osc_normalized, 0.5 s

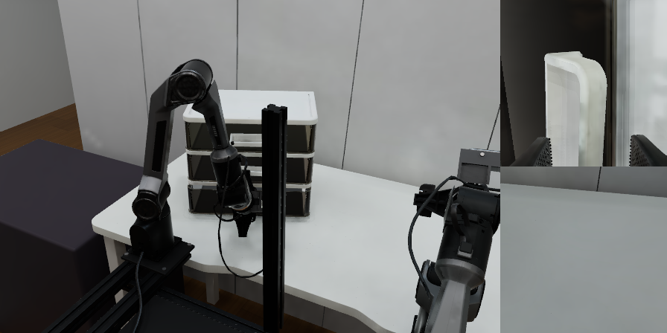R 113 -301 279, 87 1 -49, 5 -100 7, 99. L 229 186 64, 73 26 -63, -59 -23 -78, 37. Camera -669 -267 726, 79 39 -48, 44 -90 0

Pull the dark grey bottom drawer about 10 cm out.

[0.000, 0.000, 0.000, 0.000, 0.000, 0.000, -1.00, -0.004, 0.003, -0.003, 0.000, 0.000, 0.000, 0.27]
